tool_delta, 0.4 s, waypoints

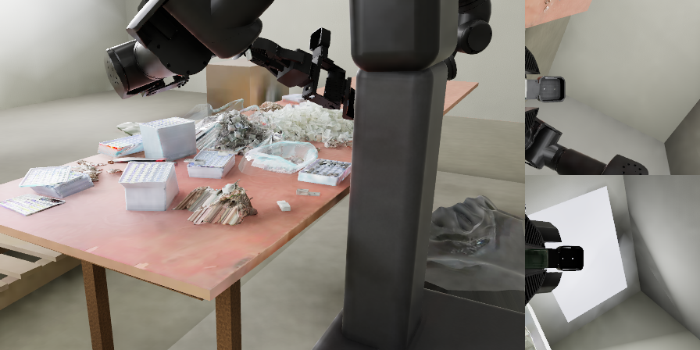R -27 79 1144, -84 -44 -30, -50 43 75, 17. L -51 62 1135, 76 -21 62, 50 -43 -75, 28. Camera 391, 0 31 95, 100 0 0

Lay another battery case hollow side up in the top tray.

R505500490500500501494 L502500489500500500506
